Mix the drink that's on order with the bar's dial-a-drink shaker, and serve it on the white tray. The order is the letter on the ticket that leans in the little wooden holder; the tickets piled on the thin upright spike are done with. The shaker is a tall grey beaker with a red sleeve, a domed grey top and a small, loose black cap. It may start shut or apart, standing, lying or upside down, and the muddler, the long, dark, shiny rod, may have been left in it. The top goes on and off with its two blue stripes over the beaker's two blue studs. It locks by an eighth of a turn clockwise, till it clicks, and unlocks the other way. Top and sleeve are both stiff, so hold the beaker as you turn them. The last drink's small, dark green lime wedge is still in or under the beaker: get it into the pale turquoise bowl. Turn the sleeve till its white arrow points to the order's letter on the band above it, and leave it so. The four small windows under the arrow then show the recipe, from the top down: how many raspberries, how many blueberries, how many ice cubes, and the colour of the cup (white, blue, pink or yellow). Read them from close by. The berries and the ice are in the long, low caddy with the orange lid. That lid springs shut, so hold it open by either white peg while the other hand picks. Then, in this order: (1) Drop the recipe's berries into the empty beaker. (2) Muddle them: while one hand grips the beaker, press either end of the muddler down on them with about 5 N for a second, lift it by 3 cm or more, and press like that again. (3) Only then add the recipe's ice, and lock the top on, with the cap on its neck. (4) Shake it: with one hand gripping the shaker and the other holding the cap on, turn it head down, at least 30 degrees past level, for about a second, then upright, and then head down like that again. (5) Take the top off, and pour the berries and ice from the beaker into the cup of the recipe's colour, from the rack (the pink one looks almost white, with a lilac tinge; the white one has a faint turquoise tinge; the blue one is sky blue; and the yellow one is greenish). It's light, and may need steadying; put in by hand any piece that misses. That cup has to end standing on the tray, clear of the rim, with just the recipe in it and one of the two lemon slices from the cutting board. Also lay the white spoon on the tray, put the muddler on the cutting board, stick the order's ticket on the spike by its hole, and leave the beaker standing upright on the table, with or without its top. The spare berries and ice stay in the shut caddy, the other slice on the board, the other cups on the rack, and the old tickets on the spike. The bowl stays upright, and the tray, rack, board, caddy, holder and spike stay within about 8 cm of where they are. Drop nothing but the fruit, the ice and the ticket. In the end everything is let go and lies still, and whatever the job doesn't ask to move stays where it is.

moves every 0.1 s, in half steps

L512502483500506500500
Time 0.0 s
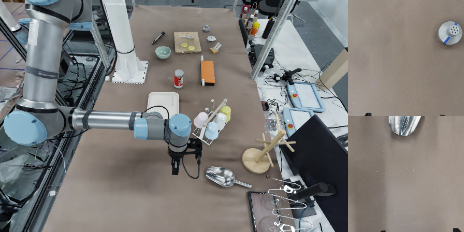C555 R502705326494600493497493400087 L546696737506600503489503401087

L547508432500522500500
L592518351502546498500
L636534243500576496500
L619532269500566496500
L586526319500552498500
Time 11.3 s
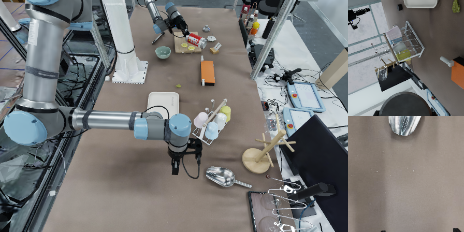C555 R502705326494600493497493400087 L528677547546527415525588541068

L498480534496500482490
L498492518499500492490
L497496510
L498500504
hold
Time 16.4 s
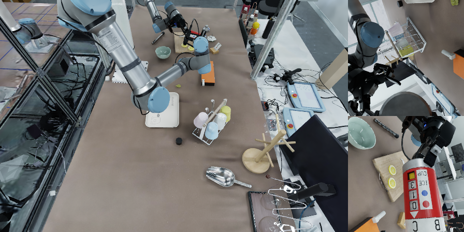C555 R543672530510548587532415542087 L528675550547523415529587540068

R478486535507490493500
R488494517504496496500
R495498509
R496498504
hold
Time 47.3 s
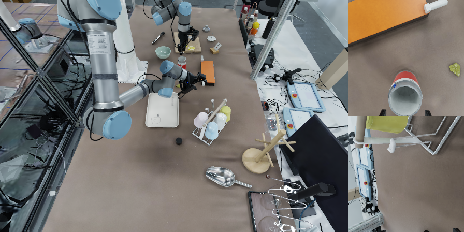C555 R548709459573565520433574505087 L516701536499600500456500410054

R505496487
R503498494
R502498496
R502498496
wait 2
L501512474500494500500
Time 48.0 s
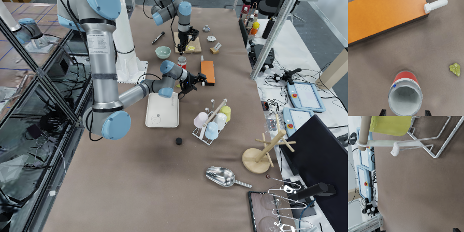C555 R548709458574565519433574504087 L516701536499600500457500410054

L499536418500478500500
L495556364500464498500
L491558348500462498500
L492544378500468498500
L493528418500480500500
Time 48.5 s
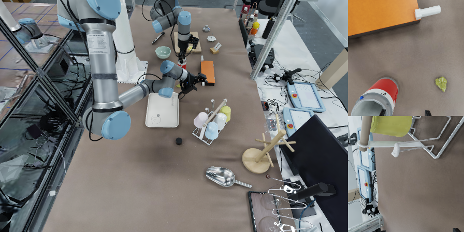C555 R548708458574565519433575504087 L515708520500600501471501404054

L495514452500488500500
L497504474
L498500486
L499498490
L499498494
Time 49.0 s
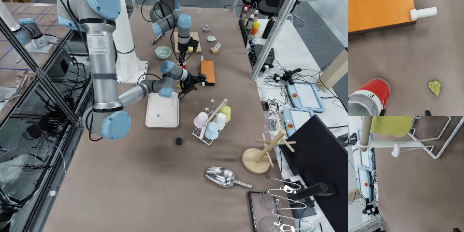C555 R548708458574565519433575504087 L515709516500600501474501403054

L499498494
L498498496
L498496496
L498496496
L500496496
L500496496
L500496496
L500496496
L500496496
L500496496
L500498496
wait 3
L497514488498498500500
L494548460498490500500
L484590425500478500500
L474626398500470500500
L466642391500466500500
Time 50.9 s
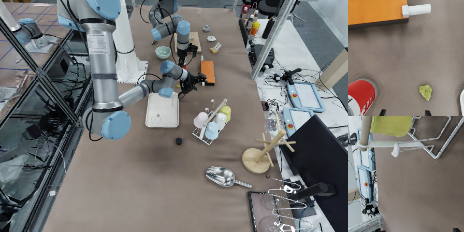C555 R548708458574565519433575504087 L513718508500600500481500402054

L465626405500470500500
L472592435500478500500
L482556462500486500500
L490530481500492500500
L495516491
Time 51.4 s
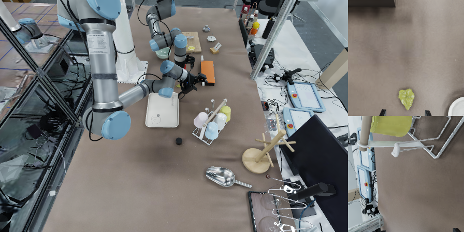C555 R548708458574565519433574504087 L510731498500600500492500400054

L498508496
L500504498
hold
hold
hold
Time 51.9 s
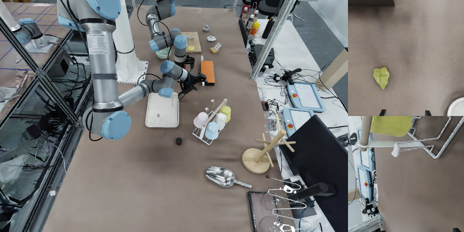C555 R548708458574565519433575504087 L510731498500600500493500400054

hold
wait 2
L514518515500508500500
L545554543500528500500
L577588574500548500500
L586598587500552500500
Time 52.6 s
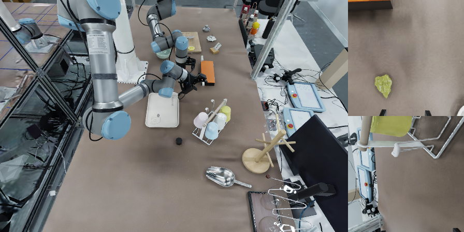C555 R548708458574565519433575504087 L513736501500600500483500401054

L571578573500542500500
L548554551500528500500
L528530531500514500500
L516516518500506500500
L510508513
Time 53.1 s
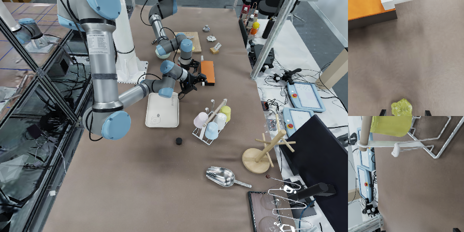C555 R548708458574565519433575504087 L520744508500600499469499405054

L507504509
L505504507
L505502506
L505502506
L505502506
L503502506
L503502506
L502502504
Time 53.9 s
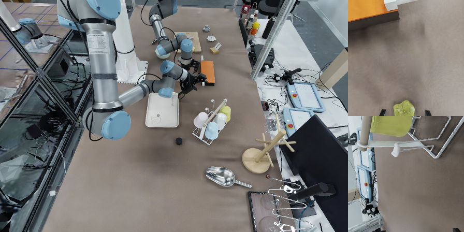C555 R548708458574565519433575504087 L521745508500600500469499405054

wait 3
L500512502
L500524502
L500530500
L500526500500500500460
L498518498500500500460
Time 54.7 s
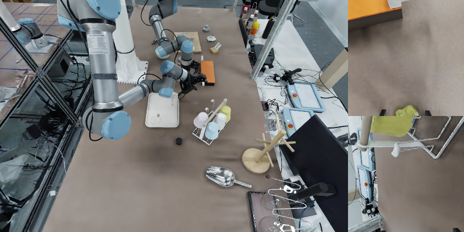C555 R548708458574565519433575504087 L522748509500600500469500405054

L496510496500500500460
L495504494
L495502494500500500460
L496500496500502500473
L496500498500502500474
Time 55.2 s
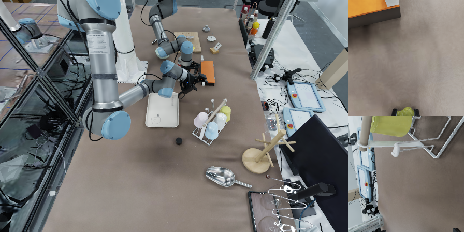C555 R548708458574565519433575504087 L521749509500600500469500405025

L496500500500502500475
L496500500500500500475
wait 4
L496478500
L498456498
L498424496
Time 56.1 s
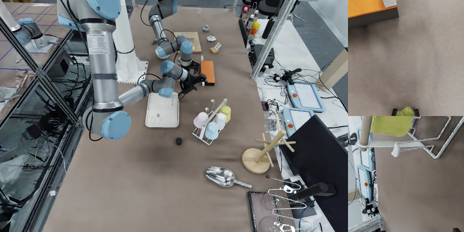C555 R548708458574565519433574504087 L521747508500600499469499405025

L499398494
L503378494
L501366494
L501392494
L501420494
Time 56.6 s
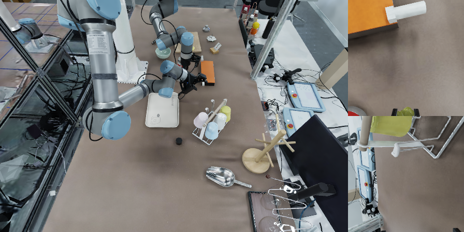C555 R548708458574565519433574504087 L521731507500600500469500405025

L502452498
L502472500
L502484500
L502490500
L502492500
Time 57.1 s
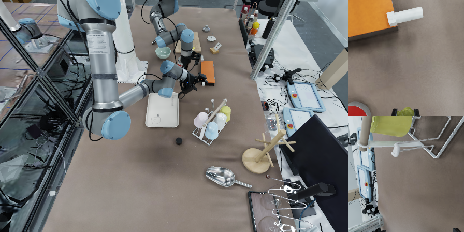C555 R548708458574565519433574504087 L520727507500600500469500405025

L502492500
L502494500
L502494502
L502496502
hold
hold
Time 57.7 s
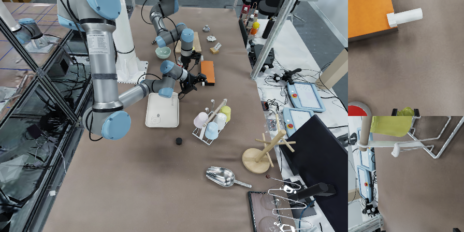C555 R548708458574565519433574504087 L521726507500600500469500405025

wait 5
L498488504
L493452513500496500490
L485402526500490500490
L473350547500482500490
L462308571500476500490
L450286592500474500490
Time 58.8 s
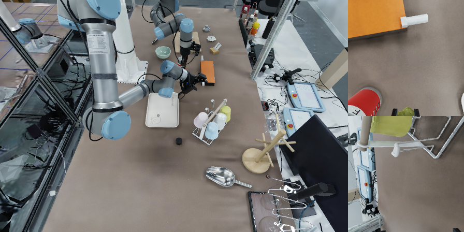C555 R548708458574565519433574504087 L518710512500600500475500403025

L444284607500474500490
L442306609500476500490
L450350594500480500490
L465400566500486500490
L478442541500492500490
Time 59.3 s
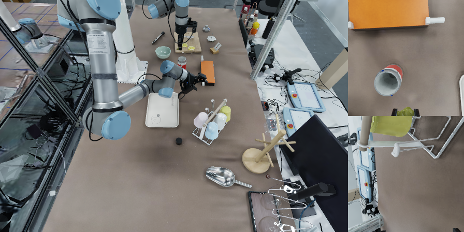C555 R548708458574565519433574504087 L511684526500600500486500401025

L488470521
L495486511
L498494504
hold
hold
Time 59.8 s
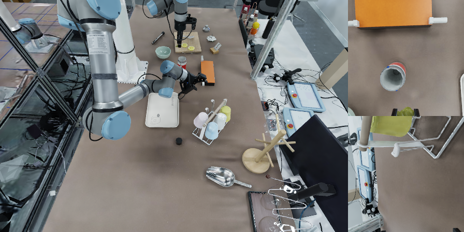C555 R548708458574565519433574504087 L510681528500600500487500401025

hold
L497512506500498500490
L487544526500492500490
L472586555502482500490
L450634594502472500490
L428672633502462500490
L407694672500452500490
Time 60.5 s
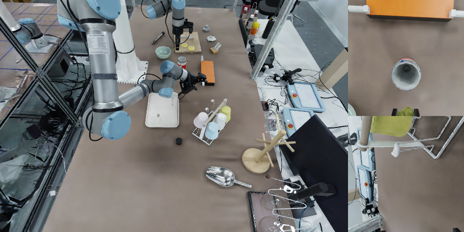C555 R548708458574565519433574504087 L505695538500600501498501400025

L421652642500462500490
L408648663500458500490
L398636681500454500490
L386630700498450500490
L408596661498460500490
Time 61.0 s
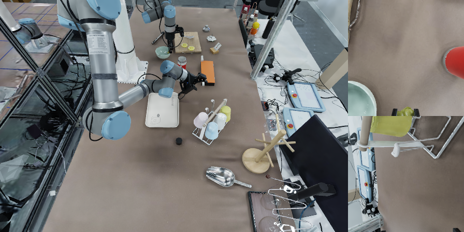C555 R548708458574565519433574504087 L491719565500600501522501402025

L408578661498460500490
L412558651498462500490
L419544638498466500490
L436530610500472500490
L456518573500482500490
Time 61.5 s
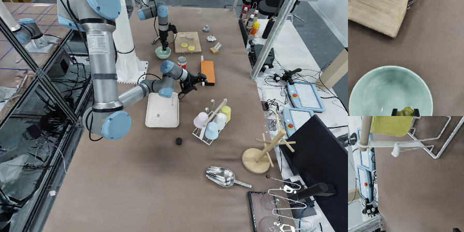C555 R548708458574565519433574504087 L479728587500600500540500408025

L473508543500488500490
L484504522
L491502509
L494502503
hold
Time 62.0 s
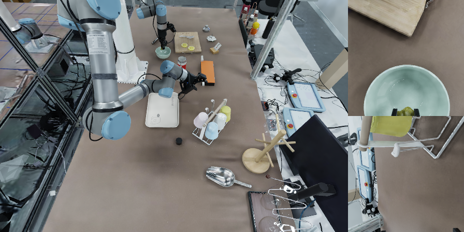C555 R548708458574565519433574504087 L476728591500600500544500410025

hold
hold
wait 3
L502528498
L504580498
L502606498
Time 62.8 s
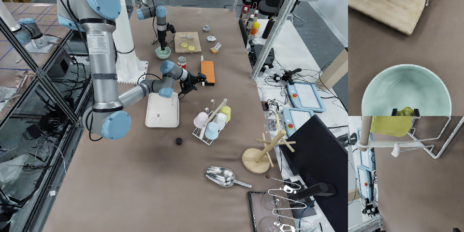C555 R548708458574565519433574504087 L476732591500600500544500410025

L502594498
L500568500
L500538500
L500520500
L500510500
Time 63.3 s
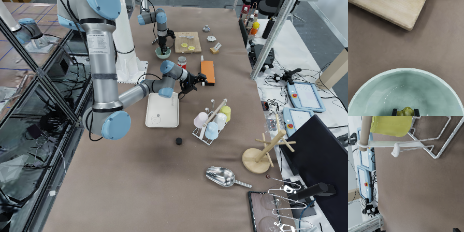C555 R548708458574565519433574504087 L476742591500600500544500410025

L500504500
hold
hold
hold
L500500500500500500525
L500500500500500500525
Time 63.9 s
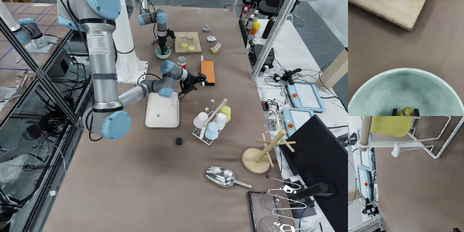C555 R548708458574565519433574504087 L476742591500600500544500410025

L500500500500500500525
L500500500500500500525
L500500500500500500521
L500500500500500500506
hold
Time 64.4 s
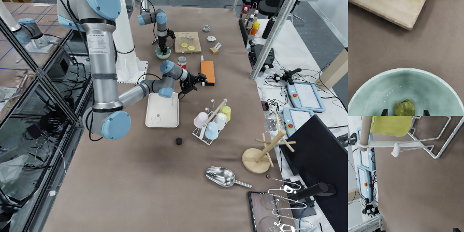C555 R548708458574565519433574504087 L476742590500600500544500410050

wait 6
L500472500
L500444500
L500404500500500500486
L502372502500500500486
L502392504500500500486
L502420504
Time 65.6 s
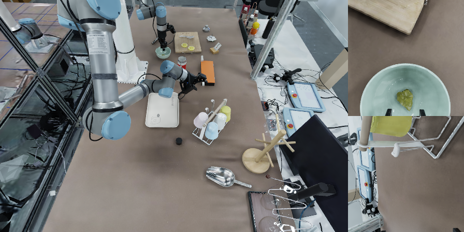C555 R548708458574565519433574504087 L476729590500600500544500410038

L502452502
L502476502
L502488502
L502494502
L500496500
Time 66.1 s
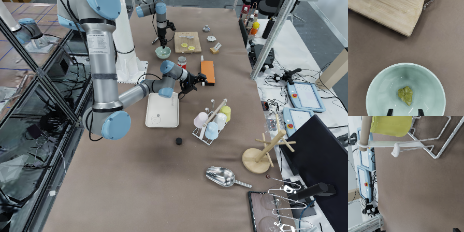C555 R548708458574565519433574504087 L476725590500600500544500410036

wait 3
L511502493500496500500
L539510469498484498500
L585516436496466496500
L641520395491446495500
L701512356489428493500
L672508380489440493500
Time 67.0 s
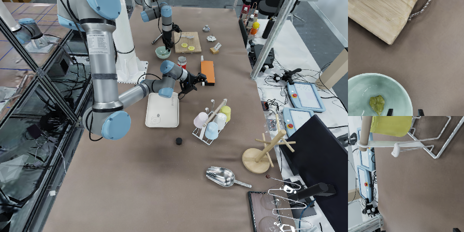C555 R548708458574565519433574504087 L491727579502600497560496420036

L714488359487428493500
L750460345483420492500
L707460374487434493500
L744430362483424494500
L682440401487444495500
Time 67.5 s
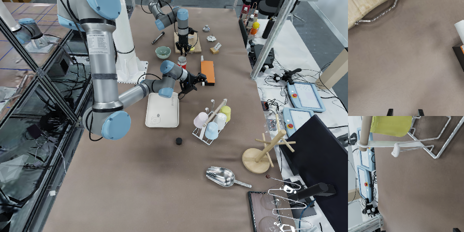C555 R548708458574565519433574504087 L523723559508599492585489448036

L713410391483436496500
L733384387481432496500
L689400410485446496500
L694384414483444496500
L673384426486450498500
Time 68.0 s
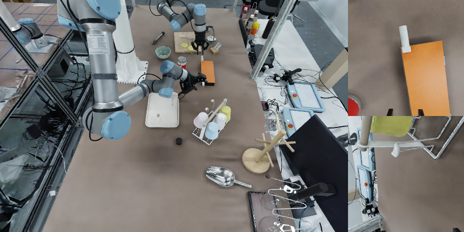C555 R548708458574565519433574504087 L554708544513598487596484478036

L642400442488458497500
L600426458492470499500
L562452475494482499500
L533474488498490498500
L517486494
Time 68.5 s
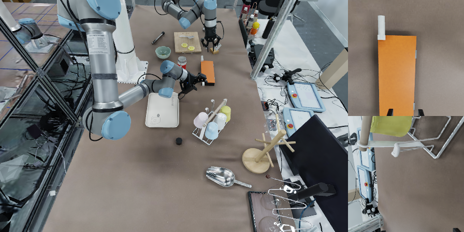C555 R548708458574565519433574504087 L568698538516598485598483493036

L508494497
L506496499
L504498502
hold
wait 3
R500496500500500500479
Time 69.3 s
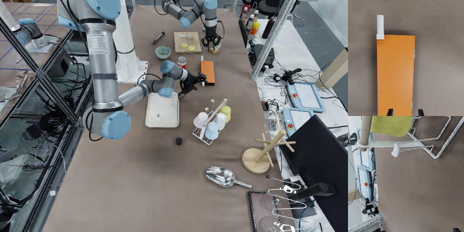C555 R548708458574565519433574504087 L569697537517597485598482494036

R500492500500500500479
R500488500500500500460
R500486500500500500460
R500488500500500500471
R500492498500500500478
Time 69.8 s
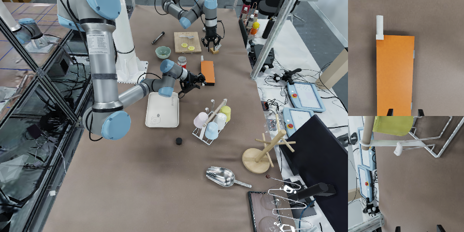C555 R548707459574565520433575504049 L569697538517597485598482494036

R500496498500500500492
hold
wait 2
R506514515
R515554561
R522602624
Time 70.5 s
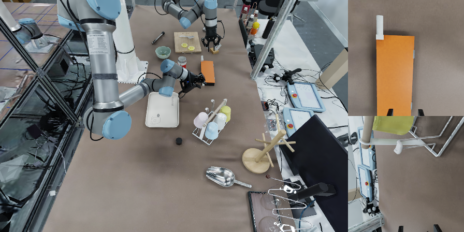C555 R549709461574565519433575504043 L569697538517597485598482494036

R521644685
R514622663
R506622676
R499598649
R496570611
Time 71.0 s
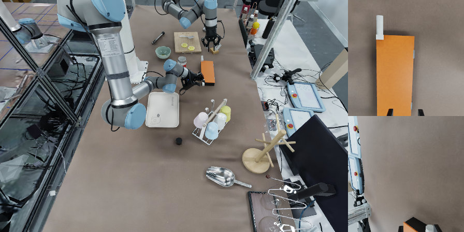C555 R552727485574565519433575504043 L569697538517597485598482494036

R496546573
R497526541
R496514521
R497508510
R497504506
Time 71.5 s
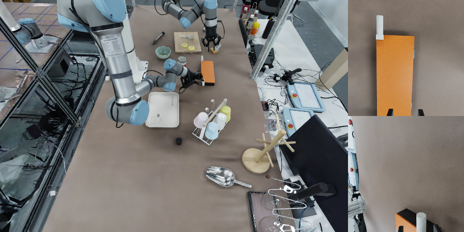C555 R551731491574565520434575504043 L569697538517597485598482494036

R498504504
R498504504
R498504504
R498502504
R498502502
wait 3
R513516507
R544542513
R573566522
R583568523
R566552517
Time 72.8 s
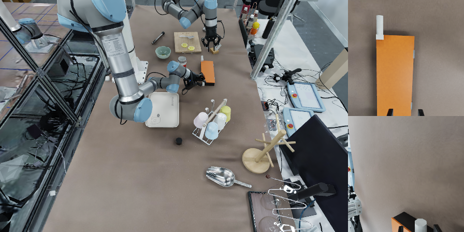C555 R558738494574565519433574504043 L569697537517597485598482494036

R546534511
R527518505
R514508502
R508502501
R506500499
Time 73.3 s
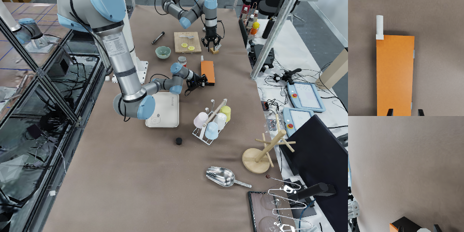C555 R562741495574565519433574504043 L569697537517597485598482494036

R504498500
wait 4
R504494500
R506490499
R510472499500500504500
R510456499501500508500
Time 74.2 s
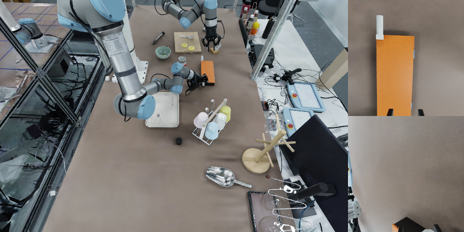C555 R563740495573565520433574504043 L569697537517597485598482494036

R514444498501500512500
R516438496502500514500
R519436494502500516500
R523436493502500516500
R529440493500500516500
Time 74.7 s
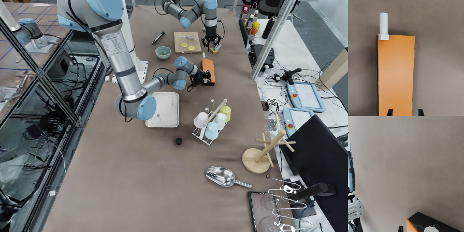C555 R565731494568570520428569504043 L569697537517597485598482494036

R534440494500500516500
R542444497502500516500
R546448497502500516500
R546458497502500516500
R546464497502500514500
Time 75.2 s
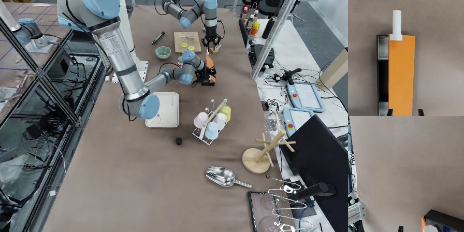C555 R572723494562576521422563505043 L569697537517597485598482494036

R544472497501500512500
R544480497499500512500
R544484497499500512500
R544488495499500512500
R542490495501500512500
